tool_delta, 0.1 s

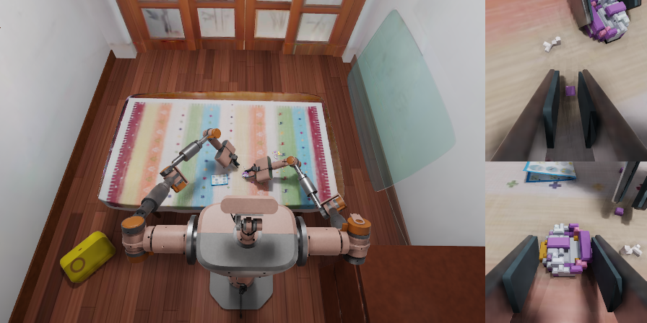R 50 1407 668, -82 57 -4, -4 0 100, 39. L -15 1401 729, 56 79 -25, -36 -4 -93, 13. Camera 1425, 1 88 47, 100 -2 0

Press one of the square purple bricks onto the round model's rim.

R500500500500500500493 L499500502501501500501
